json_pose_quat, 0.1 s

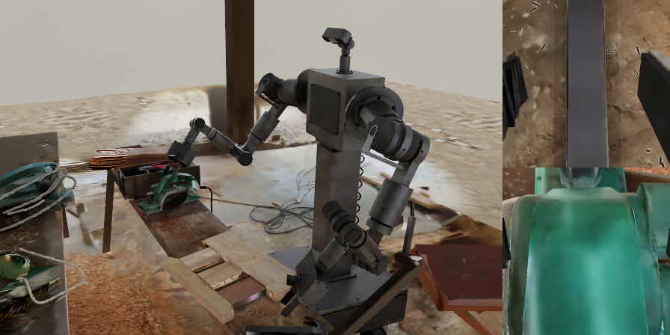R 627 -435 154, 61 21 -77, 33 -94 0, 69. L 477 641 111, 53 -21 -82, -37 -93 0, 47. Camera 939 1617 935, -32 -88 -34, -94 34 0
{"right": {"position": [0.627, -0.435, 0.154], "rotation": [0.058, -0.927, -0.157, -0.337], "gripper": 0.069}, "left": {"position": [0.477, 0.641, 0.111], "rotation": [0.057, 0.937, -0.182, 0.292], "gripper": 0.047}}

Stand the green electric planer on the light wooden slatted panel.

{"right": {"position": [0.628, -0.434, 0.146], "rotation": [0.058, -0.927, -0.160, -0.335], "gripper": 0.067}, "left": {"gripper": 0.046}}
